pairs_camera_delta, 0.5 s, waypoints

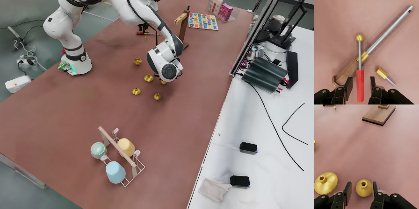R 54 -187 1098, 1 -15 99, 99 11 1, 41. L -130 -641 1467, -8 62 78, 75 56 -36, 37. Camera 859, 7 -59 -80

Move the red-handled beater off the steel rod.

R: grip=+1 | L: position x=-7 y=+7 z=+4 rotation rx=-0.5 ry=-1.3 rz=+0.0 grip=-3
